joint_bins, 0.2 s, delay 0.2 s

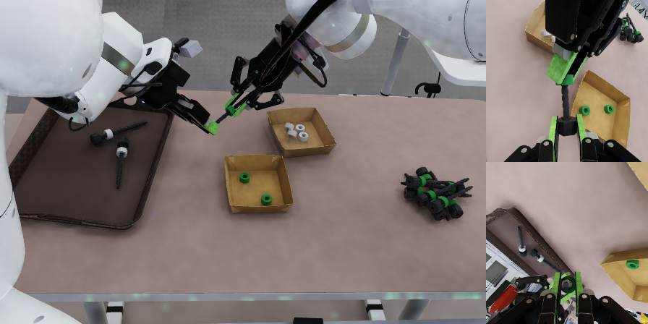R joints 39 31 -4 -85 47 123 46, 557 115 118, -15 62 -77, -60 -67 -42, 21. L joints -27 5 18 -129 -63 123 85, 516 169 96, 0 -74 -67, -78 -42 47, 26. Camera -256 197 709, 73 -10 -67, -7 -99 8

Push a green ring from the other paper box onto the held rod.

131 128 130 125 128 134 130 0 128 128 128 128 128 128 128 0
